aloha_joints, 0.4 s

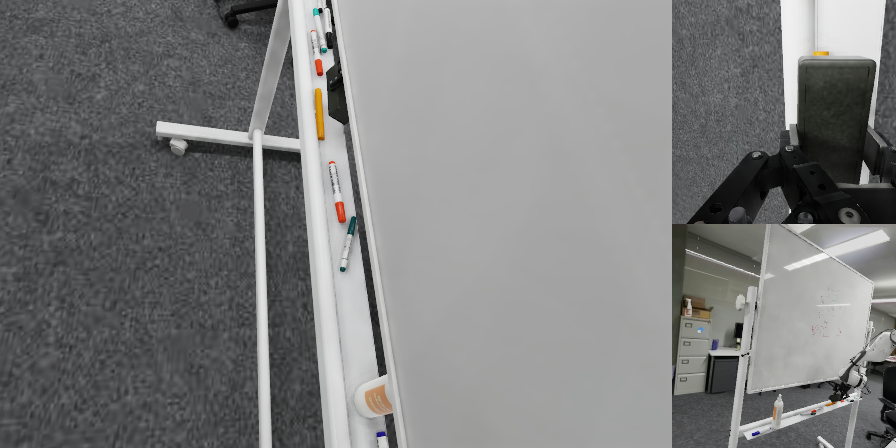R joints -31 15 23 -142 34 184 -132, 555 -123 94, 45 -2 -89, -89 4 -45, 49. Camera 838 514 708, -32 -45 -84, -95 10 31
[-0.537, 0.269, 0.399, -2.481, 0.592, 3.219, -2.303, 0.52]

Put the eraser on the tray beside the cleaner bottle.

[-0.539, 0.242, 0.401, -2.498, 0.601, 3.204, -2.300, 0.09]
